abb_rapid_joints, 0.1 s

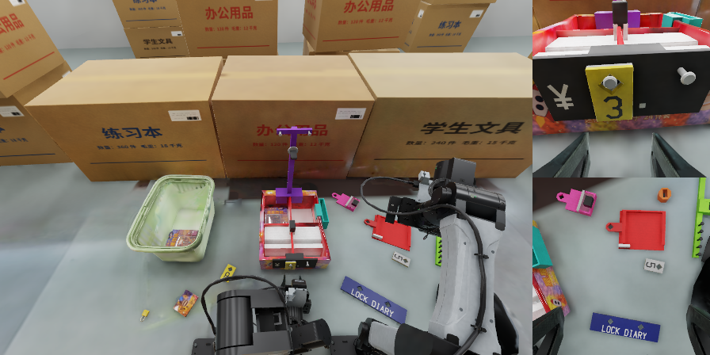R joints -24 75 95 -82 -1 -2, 251 -309 294, 43 -17 -89, -37 -93 -1, 98. L joints -84 101 14 37 -75 -47, 184 -4 47, 98 -7 -19, -7 -100 -2, 48. Camera -71 69 822, 68 1 -73, -1 -100 -2
T_ROB_R: MoveAbsJ [-24.1,75.3,94.6,-82.2,-1.2,-1.9], vmax, fine, tool0;
T_ROB_R: g_MoveTo 97.8;
T_ROB_L: MoveAbsJ [-84.2,101.0,14.4,37.4,-75.2,-46.6], vmax, fine, tool0;
T_ROB_L: g_MoveTo 47.6;

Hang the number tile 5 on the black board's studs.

T_ROB_R: g_MoveTo 98.2;
T_ROB_L: MoveAbsJ [-84.9,100.0,13.4,37.9,-76.9,-46.9], vmax, fine, tool0;
T_ROB_L: g_MoveTo 48.3;
